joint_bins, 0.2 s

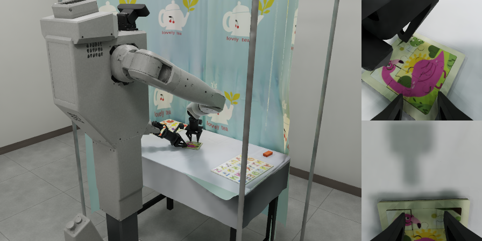R joints -60 -17 94 63 -119 -45 -45, 631 21 22, 12 5 -99, 32 -95 -1, 44. L joints 11 32 -49 -90 32 20 -4, 552 35 17, 66 -49 -57, -61 -79 -1, 39. Torso joints -239. Base. Head 0 51. Camera -948 -1204 883, 72 61 -34, 65 -76 0

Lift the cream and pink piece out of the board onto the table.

128 128 129 126 129 128 130 129 128 128 128 128 128 128 128 112 128 128 128 128 128 128
